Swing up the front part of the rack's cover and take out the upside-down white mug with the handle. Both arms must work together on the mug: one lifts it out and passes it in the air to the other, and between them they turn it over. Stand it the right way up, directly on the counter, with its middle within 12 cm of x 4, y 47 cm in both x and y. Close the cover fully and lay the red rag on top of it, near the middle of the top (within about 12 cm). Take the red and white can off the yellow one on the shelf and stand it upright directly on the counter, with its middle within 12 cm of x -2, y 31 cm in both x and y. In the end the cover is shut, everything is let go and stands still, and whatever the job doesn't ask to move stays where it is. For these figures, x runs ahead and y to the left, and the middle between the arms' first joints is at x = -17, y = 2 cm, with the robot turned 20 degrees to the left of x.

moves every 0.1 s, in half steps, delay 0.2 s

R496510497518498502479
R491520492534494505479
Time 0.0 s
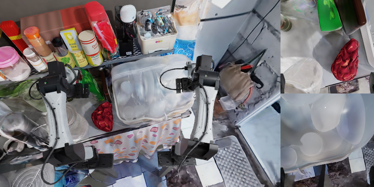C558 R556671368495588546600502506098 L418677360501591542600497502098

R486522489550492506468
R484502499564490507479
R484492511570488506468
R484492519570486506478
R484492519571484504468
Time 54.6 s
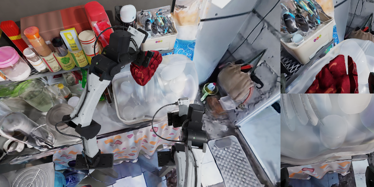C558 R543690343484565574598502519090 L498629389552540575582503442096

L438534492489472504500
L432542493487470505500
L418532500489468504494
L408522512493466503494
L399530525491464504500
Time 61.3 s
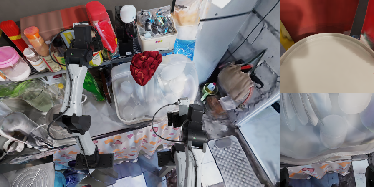C558 R543690343484565574598502519090 L430642416479547586597500525087

L502500500500500502460
L502500500500500502460
L498498500502498502460
L496500501502498502460
L496498501502498502460
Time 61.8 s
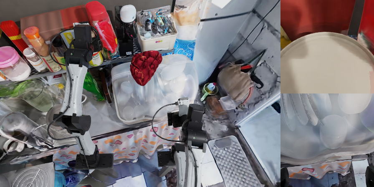C558 R543690343484565574598502519090 L430643416480547586597499523076

L496488497
L497476495
L505476466
L511476437
L512476431
L516476411
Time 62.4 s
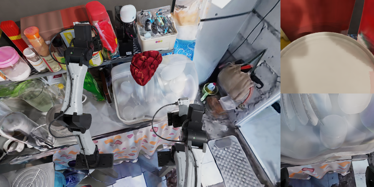C558 R543690343484565574598502519090 L431642415479548585597500524076

L517476405
L513476415507496497490
L512480411507496497490
L510482410509496496490
L506466422518494493490
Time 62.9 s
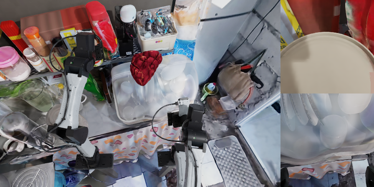C558 R543690343484565574598502519090 L435645400480553583598505521076

L497460422526494491490
L491462425533492490490
L491476425533494490490
L495482434535494491490
L498482447537496489490
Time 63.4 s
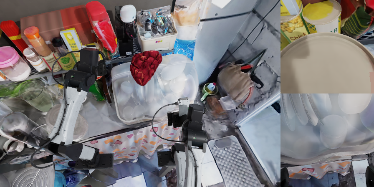C558 R543690343484565574598502519090 L437657382482560578598509517076

L498484451537496487490
L496464471537494487490
L494470480537492487490
L495482487537492487490
L495506483535494487490
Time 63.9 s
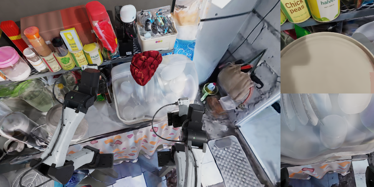C558 R543690343484565574598502519090 L438667371484559579599508514076

L495516487533494486490
L494512501535492487490
L498508512538492485490
L500484518538492485490
L498484520538492485490
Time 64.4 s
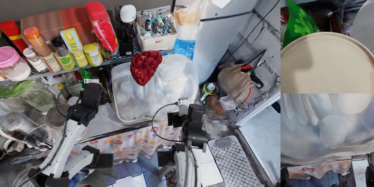C558 R543690343484565574598502519090 L437685366484560578599509513076

L500488522540492486490
L498504522540492486490
L496494520535492487490
L497492524535492487490
L498490528540492486490
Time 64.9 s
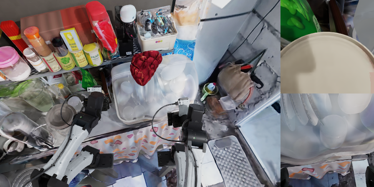C558 R543690343484565574598502519090 L436700365484560578599510513076

L499502526540492486490
L499492524538494485490
L498490528538494485490
L499488535540494486490
L501500535540494486490
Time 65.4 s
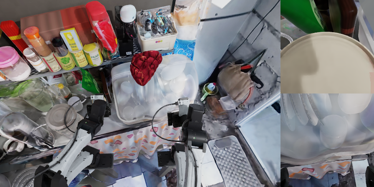C558 R543690343484565574598502519090 L436715364484560578599509513076

L503510537535494487490
L504508542535496487490
L503478546538496485490
L505464548540496486490
L508456551542496486490
